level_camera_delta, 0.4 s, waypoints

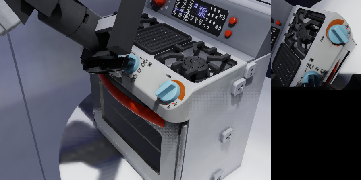R -30 309 524, 67 68 30, -26 60 -76, 49. Camera 670, 0 58 81, 100 0 0

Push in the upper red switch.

R490447482492490469451
